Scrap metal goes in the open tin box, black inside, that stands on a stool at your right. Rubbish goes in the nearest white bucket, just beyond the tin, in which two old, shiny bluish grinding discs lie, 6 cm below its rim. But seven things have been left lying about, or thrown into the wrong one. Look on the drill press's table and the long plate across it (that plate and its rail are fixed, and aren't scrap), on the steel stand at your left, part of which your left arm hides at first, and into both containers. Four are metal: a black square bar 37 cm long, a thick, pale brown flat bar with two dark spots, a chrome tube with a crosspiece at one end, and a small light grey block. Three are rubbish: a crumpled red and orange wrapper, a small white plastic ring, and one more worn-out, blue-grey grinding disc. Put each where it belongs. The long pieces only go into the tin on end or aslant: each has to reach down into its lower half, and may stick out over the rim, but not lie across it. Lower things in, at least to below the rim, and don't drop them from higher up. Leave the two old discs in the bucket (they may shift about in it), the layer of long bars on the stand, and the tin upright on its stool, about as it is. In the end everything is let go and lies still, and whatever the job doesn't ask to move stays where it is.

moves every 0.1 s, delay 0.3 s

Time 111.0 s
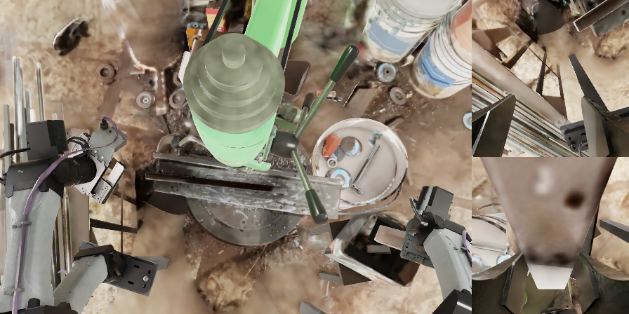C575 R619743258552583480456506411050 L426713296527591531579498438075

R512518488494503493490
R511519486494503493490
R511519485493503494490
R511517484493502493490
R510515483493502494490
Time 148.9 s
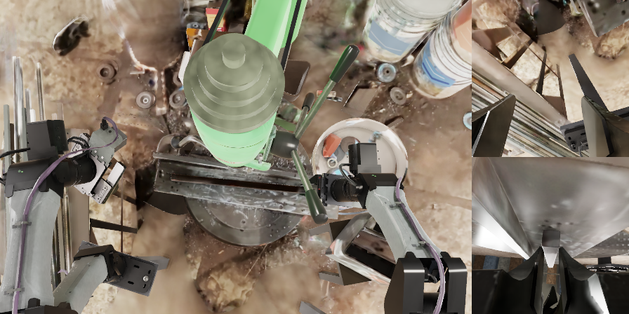C575 R549734293459590513486507401017 L426713296527591531579498438075

R548504478495498494490
R547503479495497494490
R542503481496497494490
R540503483496497495490
R536503486496497495490
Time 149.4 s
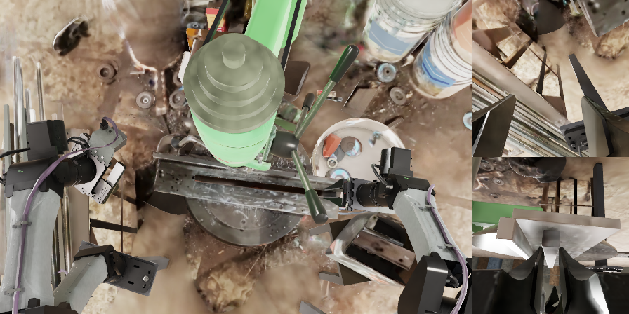C575 R563734290460591513484507402017 L426713296527591531579498438075

R533503488496497495490
R530503489497497496490
R524502490497497495490
R522503491497498495490
R521502492497498496490
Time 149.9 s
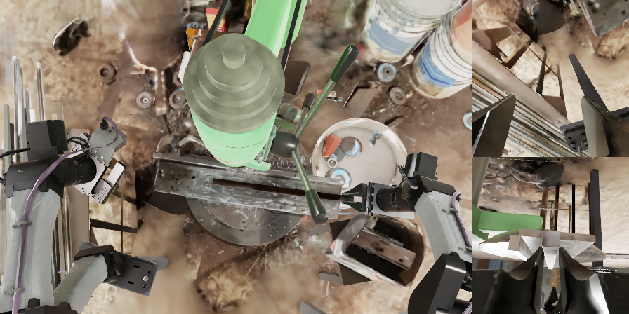C575 R574735287460591512484506402017 L426713296527591531579498438075

R522502493497498496490
R523502493497499496490
R522502494497499496490
R522502494497499495490
R519502495497499495490
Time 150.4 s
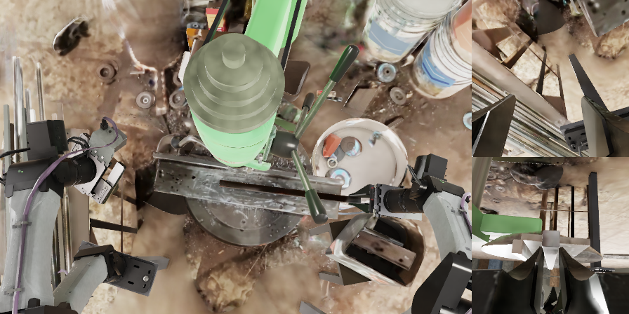C575 R577735287460591512484506401017 L426713296527591531579498438075

R516502495498499495490
R515502495498499496490
R515502495498499496490
R515502495498499496490
R514502495498499496490
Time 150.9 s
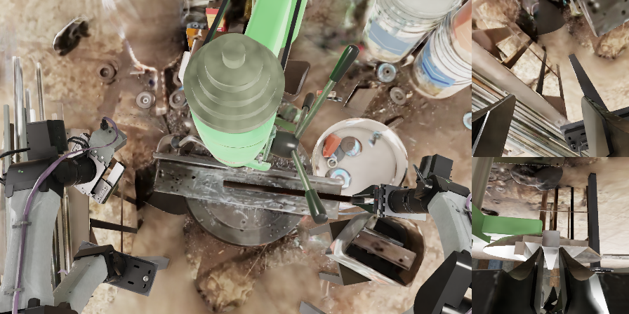C575 R579735287460591512484506401017 L426713296527591531579498438075

R512502495498499496490
R508502496498499496490
R505502497498499497490
R503502498498499497490
R502502498
R501502498
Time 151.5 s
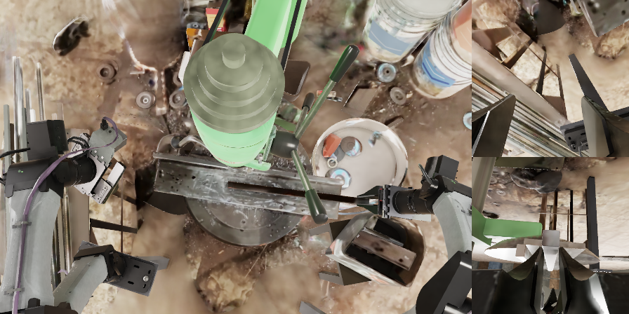C575 R582735286462592511484506401017 L426713296527591531579498438075

R500502498
R500502498
R500502498
R500502498
R500502498
R500502498
R500502498
R500502498
R500502498499500499520
R500502498499500499520
R498501499500500501517
R490493504503501507500
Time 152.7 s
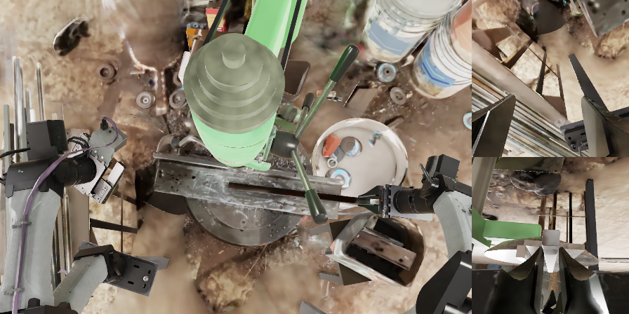C575 R583735286464593510485505401019 L426713296527591531579498438075

R487491506504501509500
R487491506504501509500
R488491506504501508500
R481484506502503506500
R476478506499505502500
R465476507497505499500
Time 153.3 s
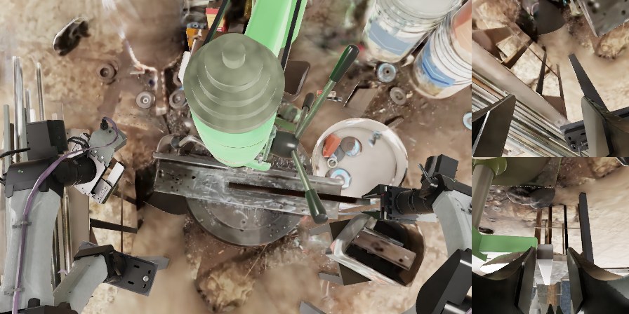C575 R586738284470595506486502401036 L426713296527591531579498438075

R457474510497505496500
R465477510499505495500
R468480510500506495500
R468482511500506494500
R468482512500505494500
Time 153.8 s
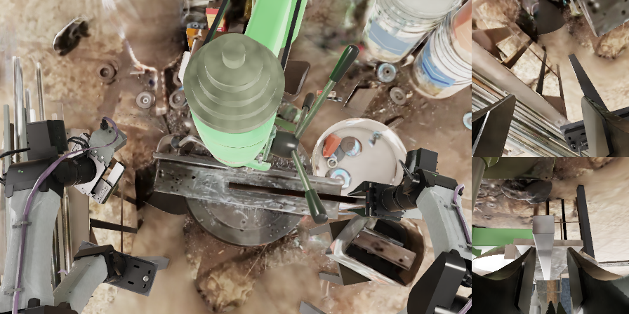C575 R571735285471596502487498401036 L426713296527591531579498438075

R465483513501504496500
R469482515503505497500
R474483514504505498500
R478484514505505499500
R485484514505504499500
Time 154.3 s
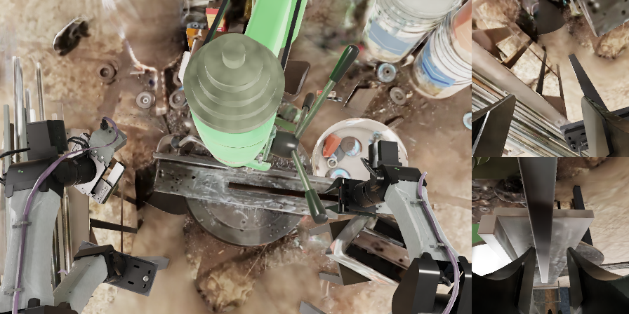C575 R558734286476597498487494401036 L426713296527591531579498438075

R486484514505503500500
R487484514506503500500
R487484513506502500500
R488485513505502500500
R488485513506502501500
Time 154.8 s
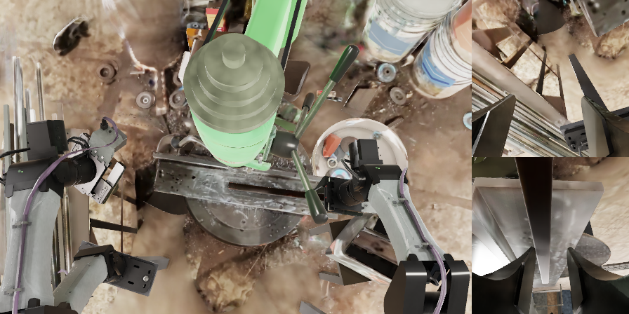C575 R551734287478597497486494401036 L426713296527591531579498438075

R487485513505501501500
R487485513505501501500
R489485513505501501500
R492486512505502501500
R496487511504503501500
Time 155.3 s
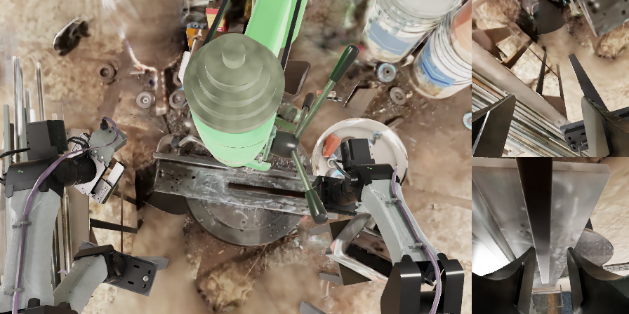C575 R548734287478598498486494401036 L426713296527591531579498438075

R497488511504503501500
R497488511505502501500
R497488511505502501500
R497488510504502501500
R497489508504501501500
